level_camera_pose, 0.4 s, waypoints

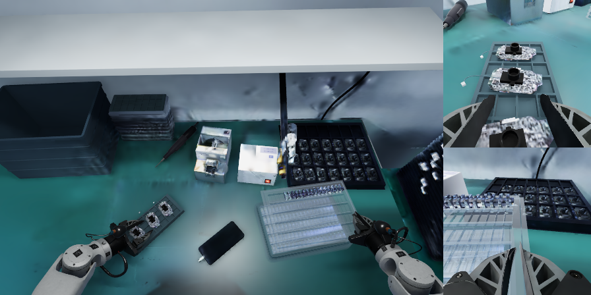R 446 879 330, -12 47 87, 99 0 13, 10. L -303 973 327, 58 53 62, 74 0 -68, 57. Camera 995, -1 82 58, 100 2 0
R611720333488547587599500513010 L424743332558553562574500432057

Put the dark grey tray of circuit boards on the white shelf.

R611720333488547587599500513000 L424743332558553562574500432047
